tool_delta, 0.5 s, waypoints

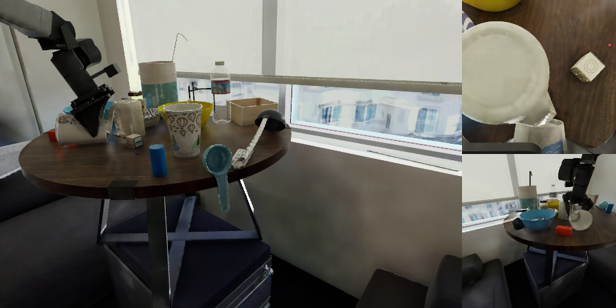R -378 203 724, 40 91 9, 27 -2 -96, 66. Camera 240, -1 37 93, 100 3 0

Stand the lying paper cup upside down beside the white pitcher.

R502512452515524495498
